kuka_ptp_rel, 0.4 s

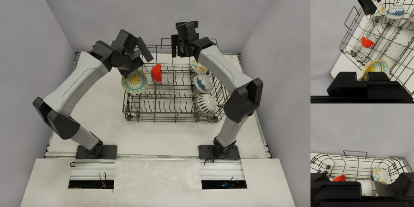R joints 29 102 100 -38 23 14, 442 -128 242, 81 -1 -59, 4 -100 7, 74. L joints -37 87 98 -66 -9 28, 300 139 270, 55 -22 -80, -77 -51 -39, 3. Camera -193 15 858, 49 0 -87, 0 -100 0

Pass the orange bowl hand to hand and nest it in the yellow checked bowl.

R: PTP_REL {A1 3.80, A2 3.97, A3 4.07, A4 -3.39, A5 2.73, A6 3.33}
R: GRIP(74.0)
L: PTP_REL {A1 14.59, A2 2.04, A3 4.63, A4 -7.84, A5 11.32, A6 3.09}
L: GRIP(0.0)
